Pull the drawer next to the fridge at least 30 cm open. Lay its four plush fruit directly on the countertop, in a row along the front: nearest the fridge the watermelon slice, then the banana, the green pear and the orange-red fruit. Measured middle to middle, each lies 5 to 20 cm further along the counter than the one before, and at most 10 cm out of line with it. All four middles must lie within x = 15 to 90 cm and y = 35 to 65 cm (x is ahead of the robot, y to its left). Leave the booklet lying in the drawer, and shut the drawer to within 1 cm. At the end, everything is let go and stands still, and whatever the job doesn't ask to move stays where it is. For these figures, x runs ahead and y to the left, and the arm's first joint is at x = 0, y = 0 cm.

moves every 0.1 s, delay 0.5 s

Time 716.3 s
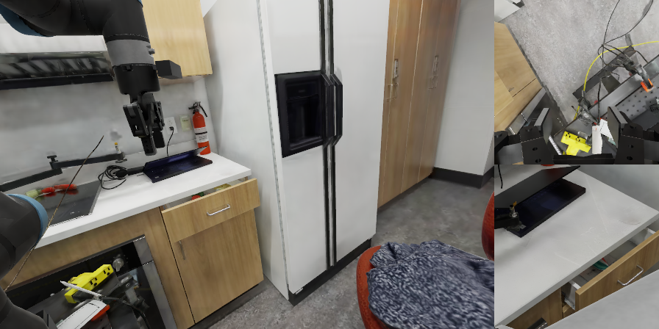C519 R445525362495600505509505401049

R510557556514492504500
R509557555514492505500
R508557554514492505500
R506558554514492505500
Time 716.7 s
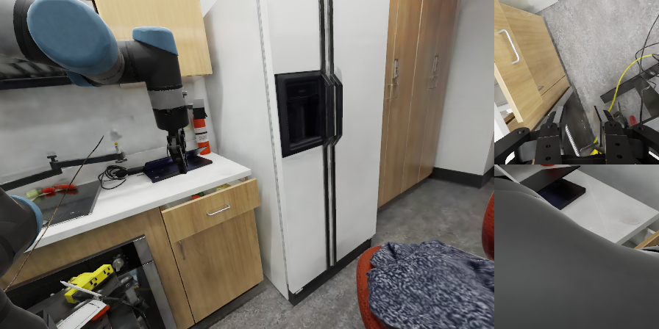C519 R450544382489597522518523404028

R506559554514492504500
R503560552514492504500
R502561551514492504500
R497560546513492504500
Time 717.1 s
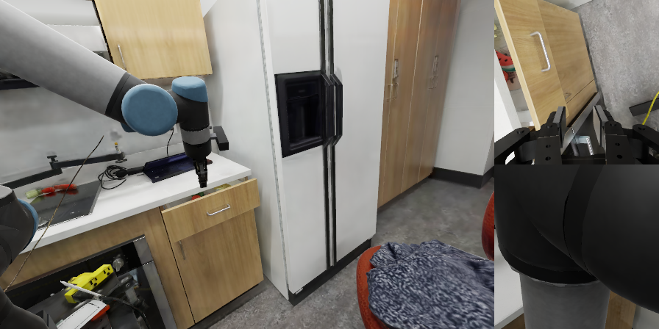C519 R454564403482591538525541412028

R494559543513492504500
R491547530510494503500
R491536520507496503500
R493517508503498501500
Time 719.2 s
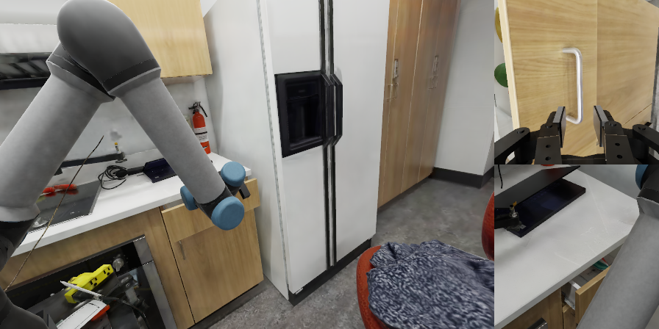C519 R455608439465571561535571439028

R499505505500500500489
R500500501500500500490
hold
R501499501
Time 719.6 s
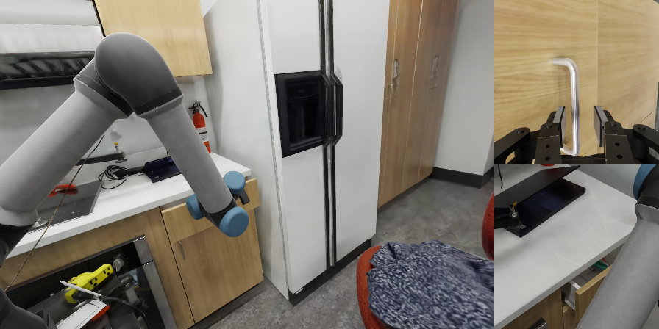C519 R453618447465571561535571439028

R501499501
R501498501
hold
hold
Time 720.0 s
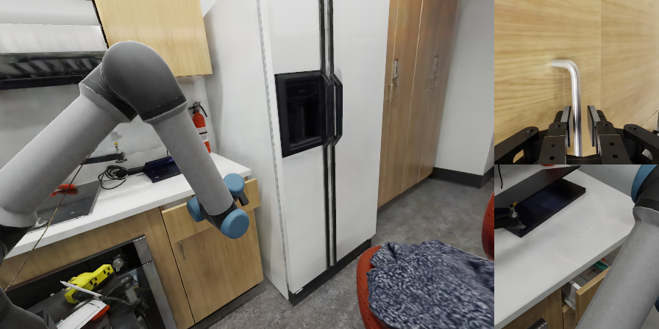C519 R452620449464570562534571439017

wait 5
R505499494
R508499487
R516499473
R521500464
R529500452
R532500447
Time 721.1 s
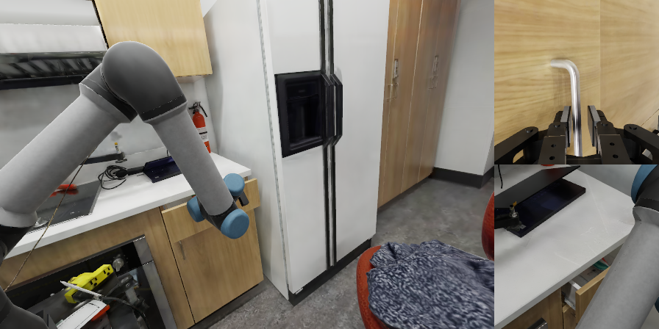C519 R452620449464570561534571438017

R535500441500500499500
R535500441
R536501440
R535501441
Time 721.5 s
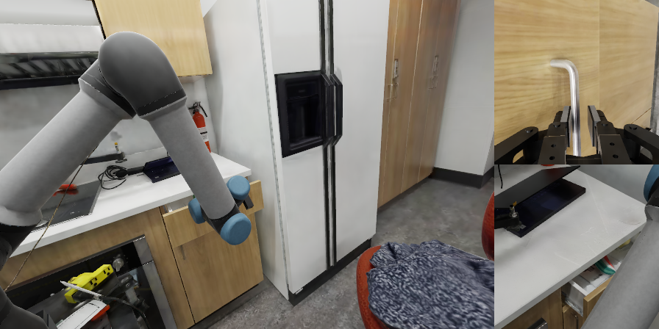C519 R457620440464570562534571439017

R535501441
R535500441
R535500440
R535500441
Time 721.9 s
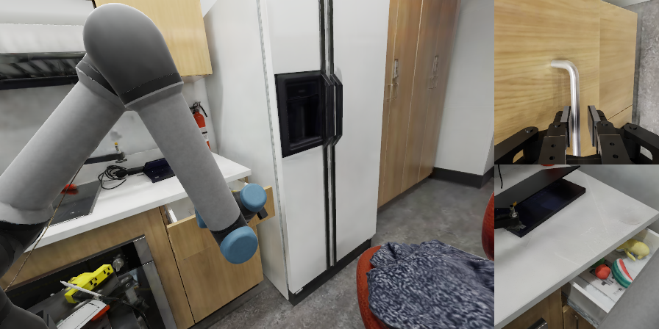C519 R469620419465570562535571439017

R531501447
R528501453
R521500466
R516500474
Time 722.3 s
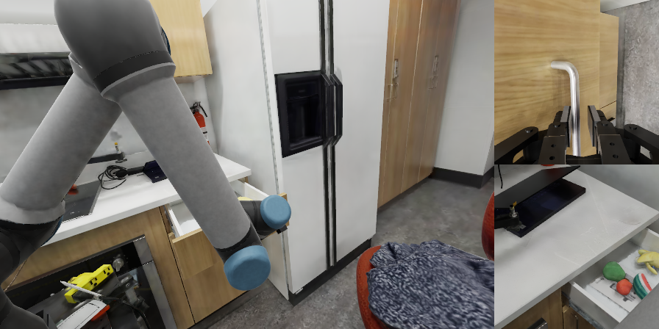C519 R481620398465570562535571439017

R508500487
R504500493
hold
hold
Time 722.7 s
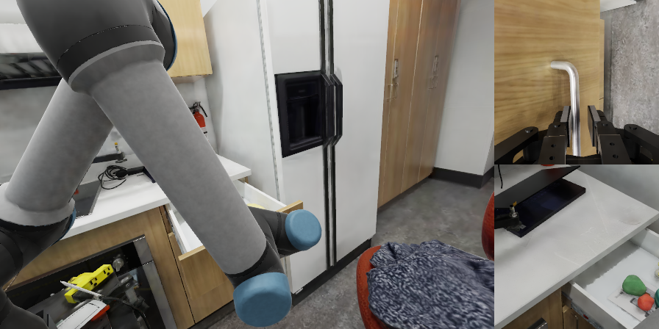C519 R492620380465570562535571439017

hold
hold
R504493494500499500511
R507486488500499500511
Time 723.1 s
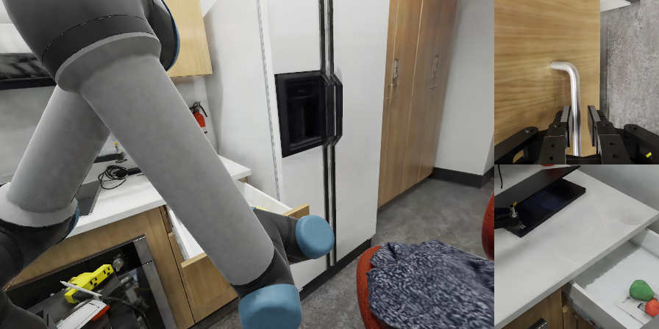C519 R495620375465571562535571439017

R510466483498505500511
R509451483495510501500
R504435492489520503540
R499430500485526504540
R485436519481535505540
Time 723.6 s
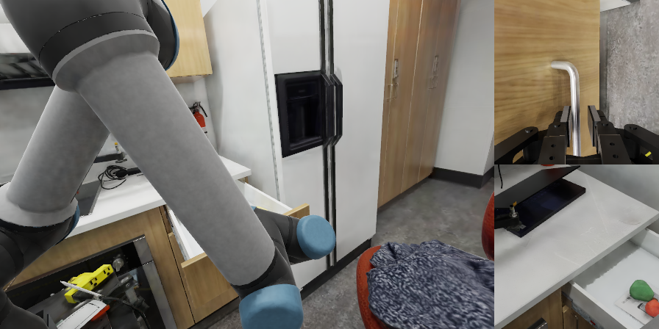C519 R495619374465571561535571439022

R476446532479538505540
R465466547477541506531
R463478551477540507518
R459491555478541507505
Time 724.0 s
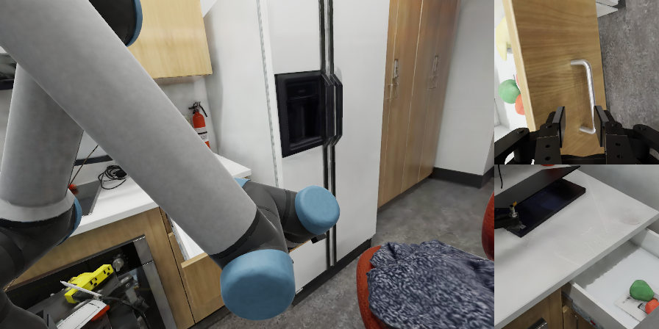C519 R498601369473575560523566428035

R458494556478541506500
R457497558478539505500
R457496559479538506500
R458497557482532505500
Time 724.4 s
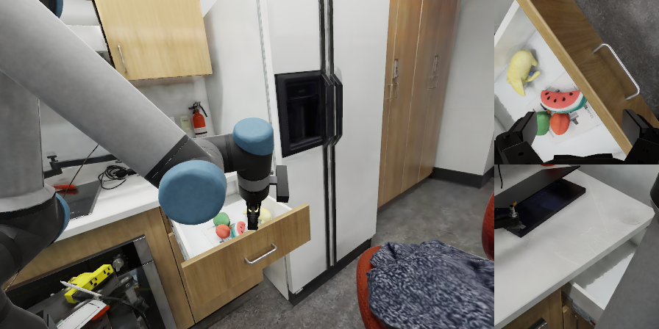C519 R490583381493589546480543412082

R460498554485527504500
R468500541490516503500
R476501530494510502500
R488502514498504501500
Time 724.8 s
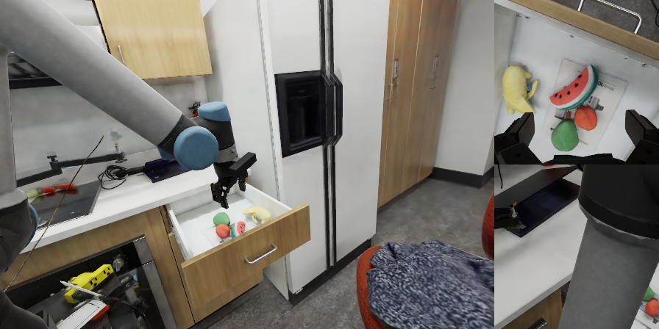C519 R476580401503598520434517426085

R494502506
R498503500
R498503500
R498503500
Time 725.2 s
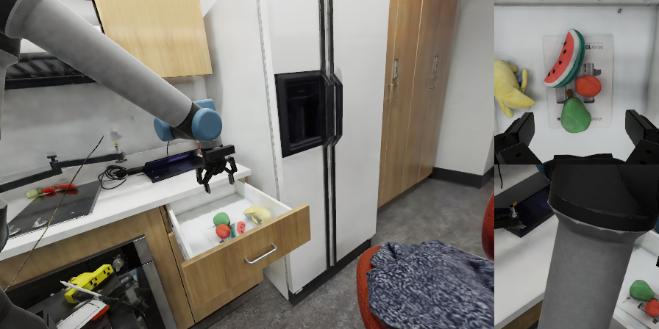C519 R463579419501600502414502448085

R498503500
R498502500
R499502500
R499501500
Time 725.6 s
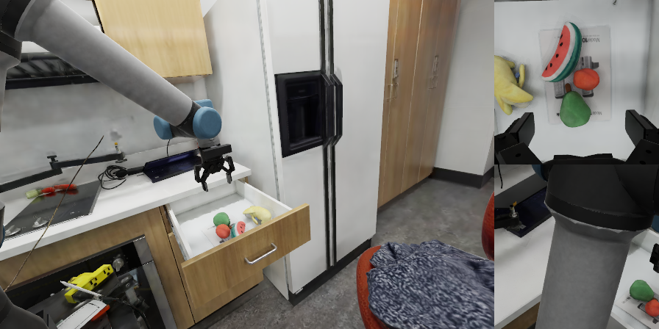C519 R462578421501600501413501451085

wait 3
R508501493500503500493
R517503486500506500493
R527521476500512501494
R532539472500516501500
R525560477499519501500
R516567486499519500500
R505557495499515500500
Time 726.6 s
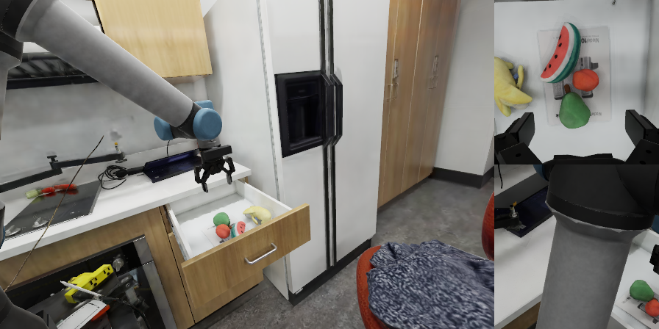C519 R463579420501600501412501452082

R503542497500512500500
R501519498500506500500
R501509498
hold
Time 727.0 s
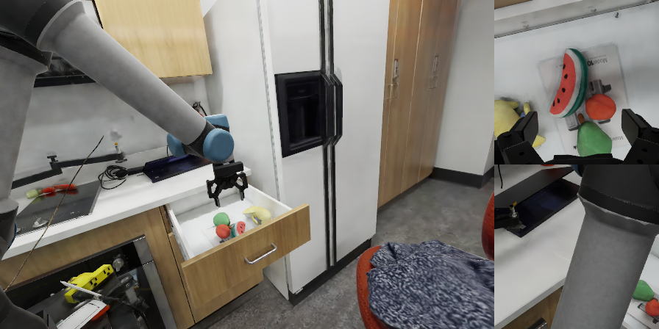C519 R472594412500600500405500470078

hold
hold
hold
hold
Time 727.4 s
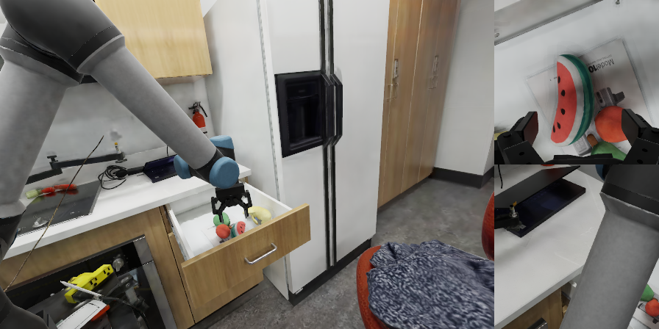C519 R473608411500600500401500483078

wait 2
R502507500
R503514499
R504528499
R503537499
R502538499
R501532500
R501521500
R501515501
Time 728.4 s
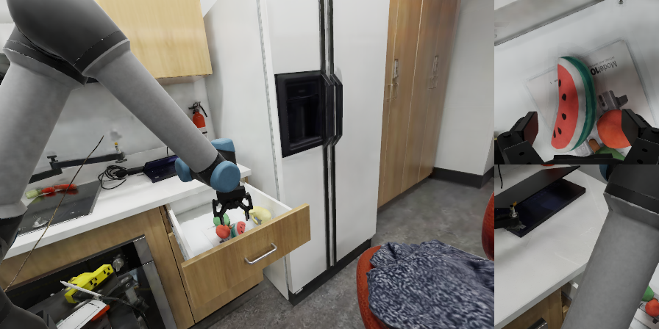C519 R473612410500600500401500483078

R501506501500500500460
R501502501500500500460
R500499501500500500460
R500499501500500499460
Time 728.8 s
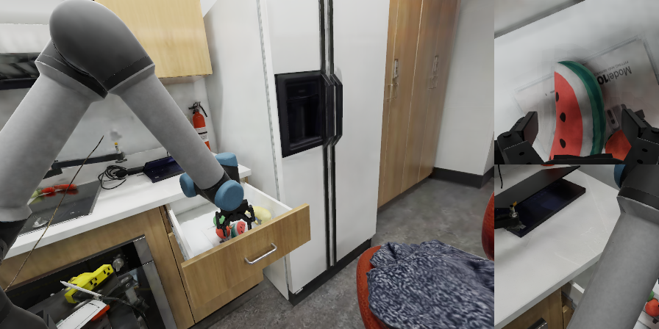C519 R474624410500600500401500483078

R500499501500500499460
R500499500500500500460
R500499500500500500460
R500499501500500500460
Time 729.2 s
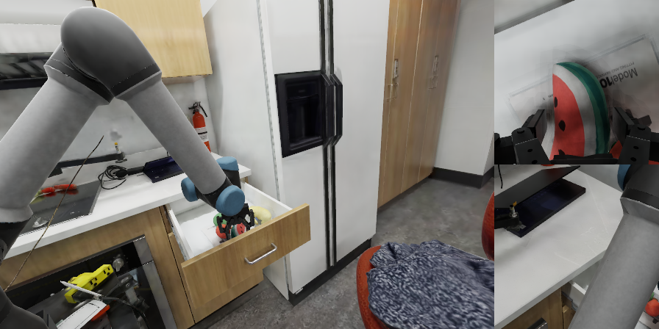C519 R474626410500600500401500483055

R501498501
hold
hold
R500489500
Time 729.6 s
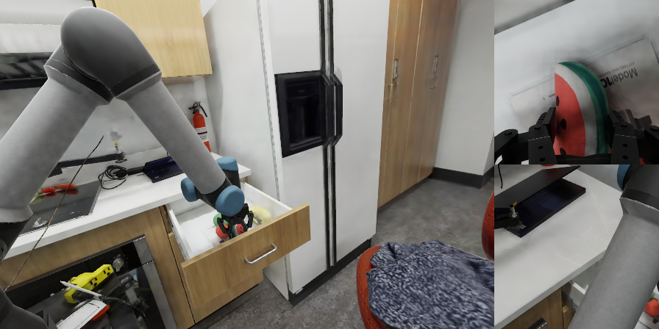C519 R474627410500600500401500483042

R500479500
R500456500
R499441500
R499426501
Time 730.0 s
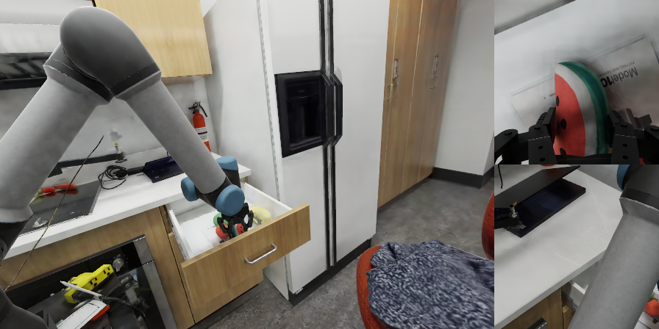C519 R474626410500600500401500483042

R499424503500499500490
R498424513501497500490
R497426522501496500490
R494436540500496500490
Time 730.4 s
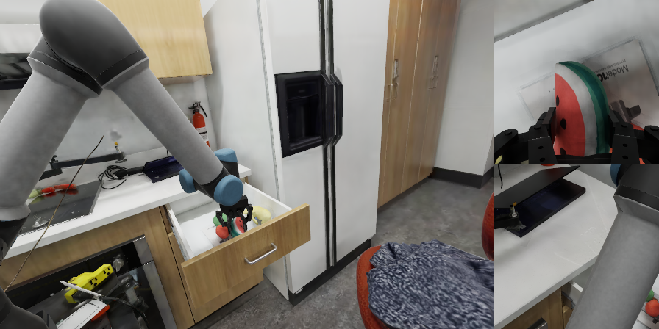C519 R474616410500600500401500483042

R493444551500496500490
R491463566500496500490
R490476571500495500490
R489493577500495500490
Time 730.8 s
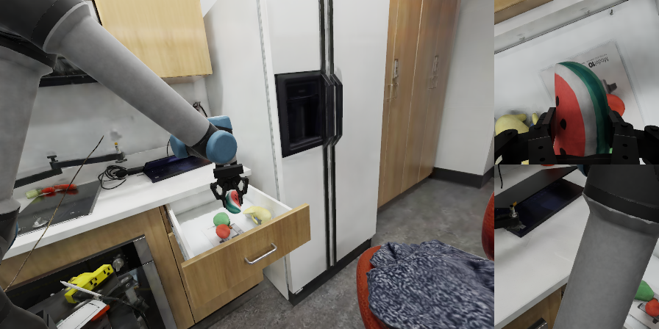C519 R474589413500600500402500481042

R489500577500495500490
R490507577500495500490
R489507577499495500490
R489508577499496500490
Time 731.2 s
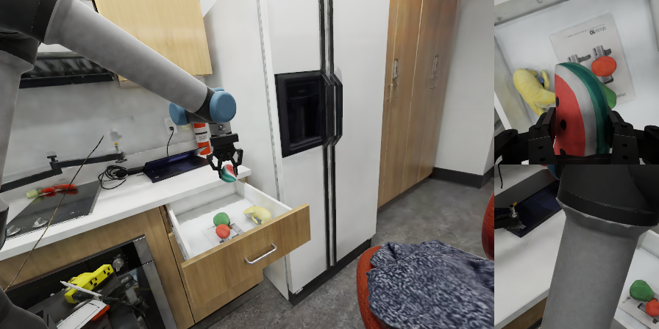C519 R472570432500600500403500476042

R489508577499496500490
R490513576500497500490
R490517575500497500490
R492530556
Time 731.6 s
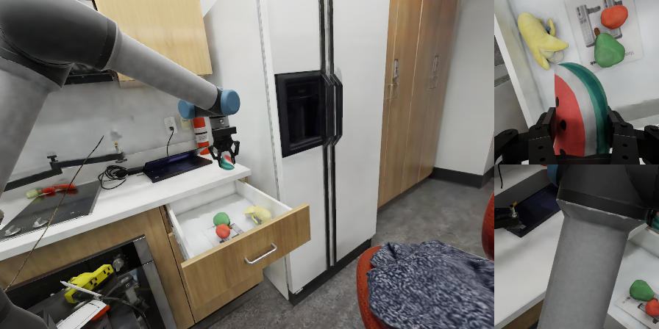C519 R468569460501600501405501470042

R494540538
R497537515
R498527507
R499514500499499501530
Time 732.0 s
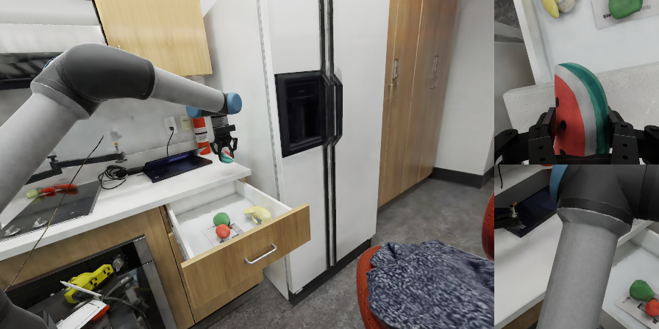C519 R465571488501600501406501466042

R499510500499499501530
R499506500499500501530
R499506500500500500523
R499505500500500500510
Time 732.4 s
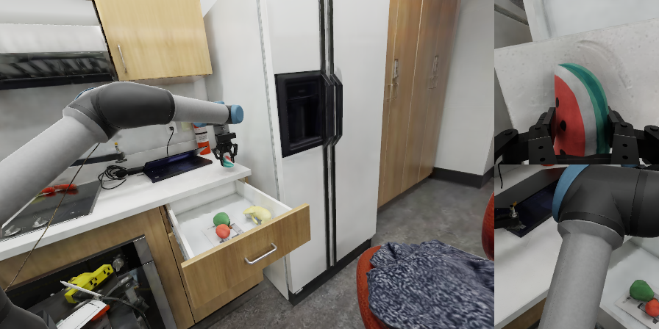C519 R463582501501600501406501465042

R499505499
hold
hold
hold
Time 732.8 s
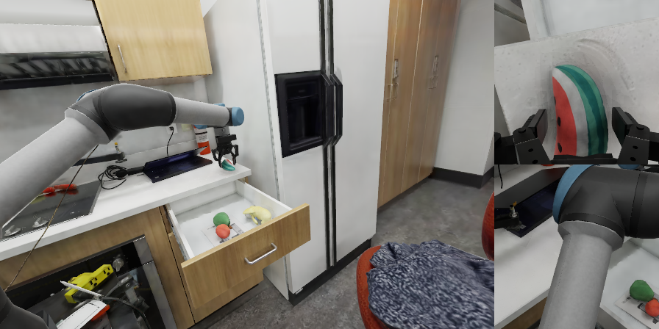C519 R463584501500600500407500464066

hold
R500490500
R500479500
R503460491
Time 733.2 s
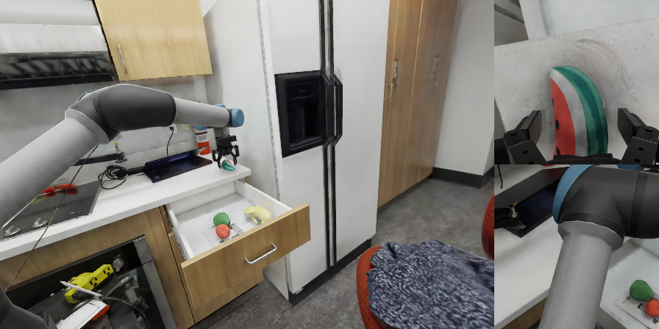C519 R463585501500600500407500464071

R507448483
R515459458501497497513
R522478441502494496513
R526494426504490494513
R528494428505489493500
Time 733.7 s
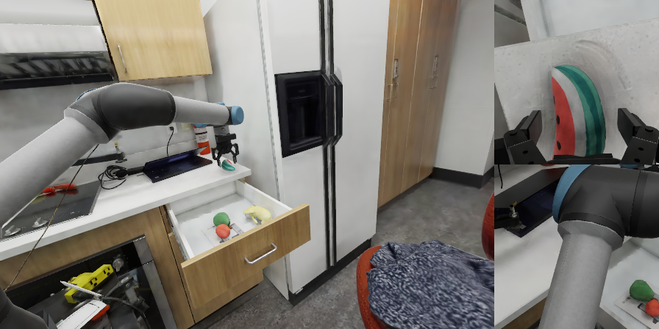C519 R463582501500600500407500464071

R528498427505487491500
R528501428505487491500
R528512431505487491500
R528522434505487491500
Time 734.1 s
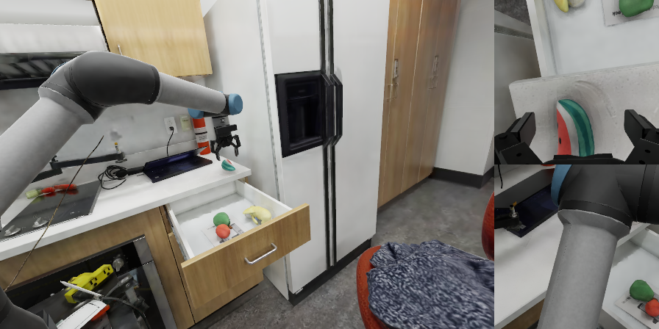C519 R468571485503600501409503460084

R525540447504488491500
R523552457504488492500
R517562476503491494500
R514565486503493495500
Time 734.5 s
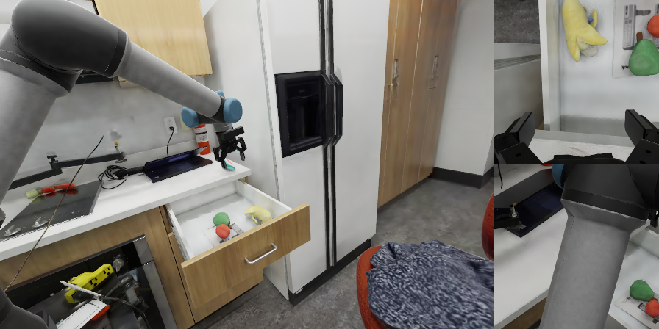C519 R477572459512599508417515446084

R508552497501497497500
R505539499
R502518500
R501508500
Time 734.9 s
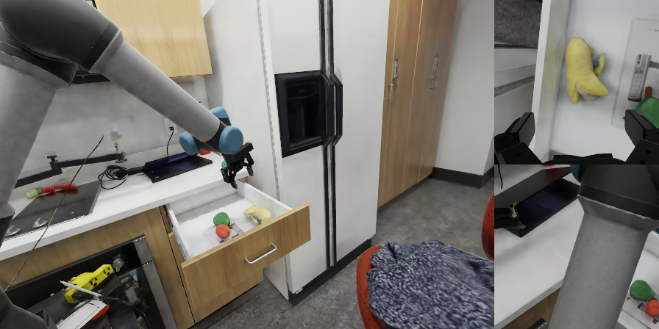C519 R486588441521596516428526435084

hold
hold
R502506501
R504514502501499500500
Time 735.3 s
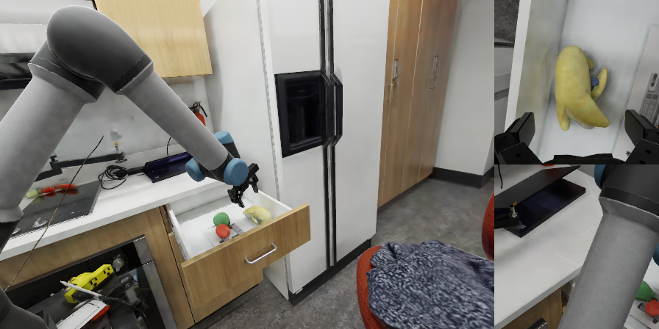C519 R489605439523595518432530433084

R507528505
R509536506
R509536507
R507530506
R505520504
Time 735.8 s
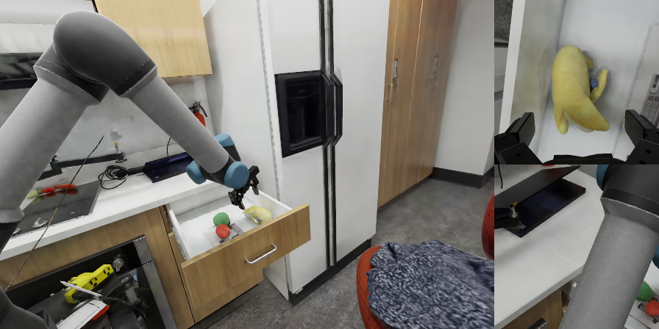C519 R489608439523595519432530433084

R504515503
R502507501500500500460
R501503501500500500460
R500499500500500500460
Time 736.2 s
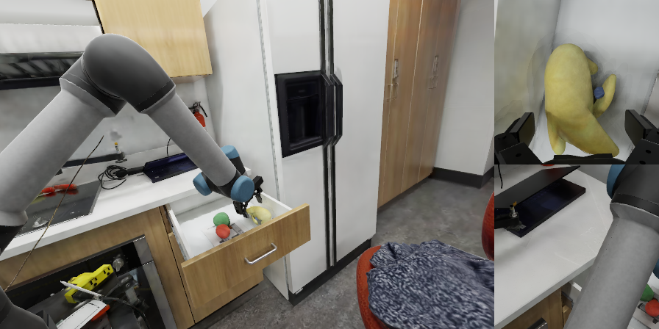C519 R492619441523595519433530432084

R500498500500500500460
R500498500500500500460
R500499500500500500460
R500499500500500500460
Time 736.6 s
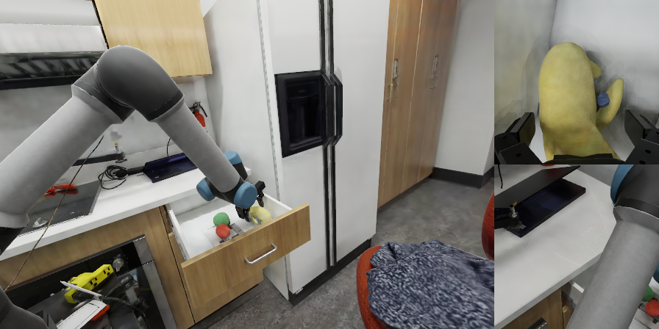C519 R493624442523595519433530432076

hold
R499489498
R497479497
R494457495
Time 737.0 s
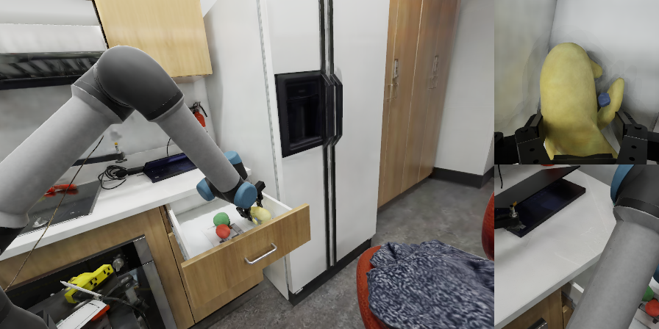C519 R493624442523595519433530432059

R493443494
R490429493
R489426493
R483425498500502500490
R479427504
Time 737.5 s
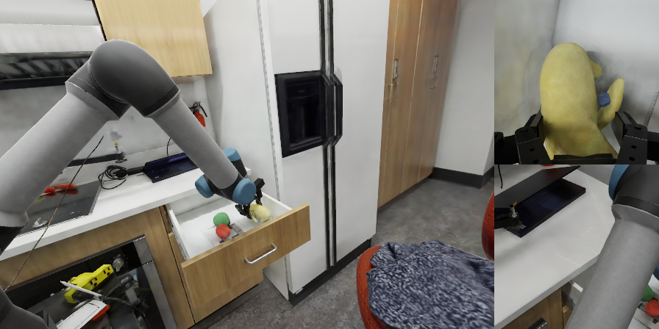C519 R492619441523595519433530432058

R469435518500503500490
R463441529500503500490
R456458543501503500490
R453470550501503500490
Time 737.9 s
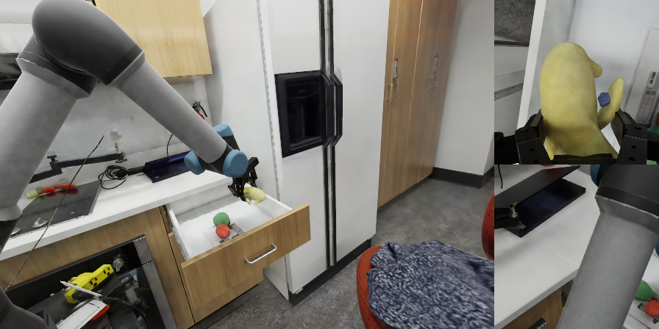C519 R488595439523595519433530432058

R452487557500503500490
R452496559500503500490
R453505560500503500490
R452507560500503500490
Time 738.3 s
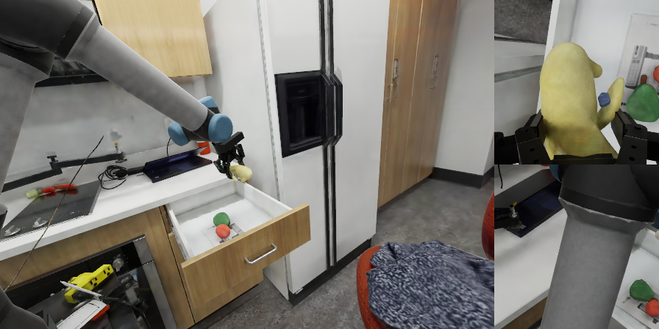C519 R477572446523596518430529435058

R453513559
R454518558500502500490
R467530542
R478538528
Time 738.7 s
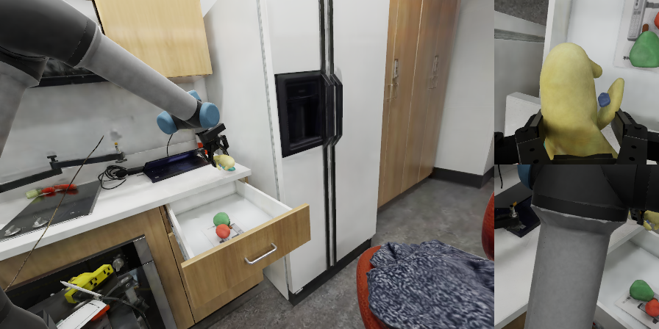C519 R460567466524595518428530438059

R491535511
R496525506
R500512501499500499527
R500507500499500500527
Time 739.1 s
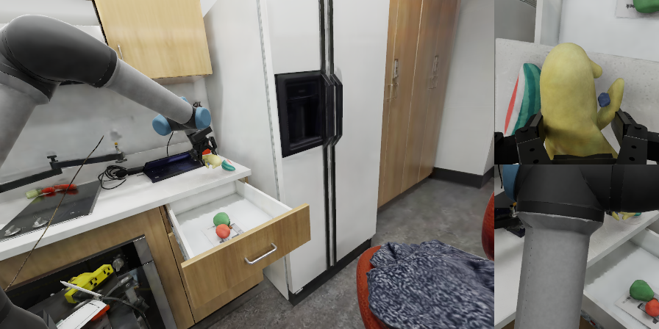C519 R444571487524595517426530440059

R499504500499500500527
R499504500500500500521
R500503500500500500508
R500503500
